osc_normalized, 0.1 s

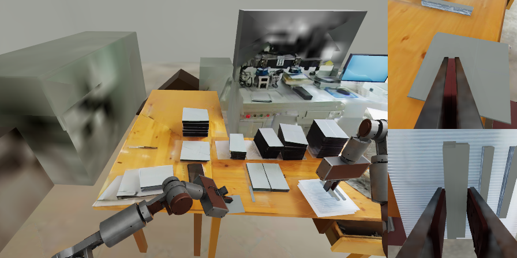R 538 -554 76, 0 -1 -100, 9 -100 1, 16. L 511 -144 24, 24 -74 -63, -95 -31 0, 0. Base. Camera 55 0 710, 82 0 -58, 0 -100 0

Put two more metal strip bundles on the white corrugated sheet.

[0.000, 0.001, -0.029, -0.001, 0.001, -0.005, 1.00, 0.000, 0.000, 0.000, 0.000, 0.000, 0.000, 1.00, 0.000, 0.000, 0.000]
